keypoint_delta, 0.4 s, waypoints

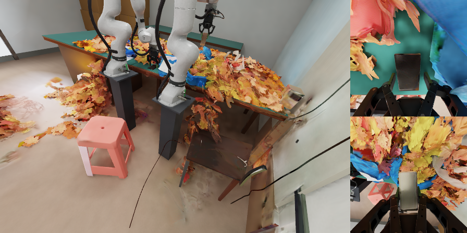R 285 203 1335, -2 100 -9, 98 0 -19, 42. L -162 537 1384, 1 100 0, 92 -1 -40, 77. Camera 832, 8 65 75, 99 -12 0

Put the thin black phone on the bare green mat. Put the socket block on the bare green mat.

R420514531539500500461501521 L498490500503501498495500502
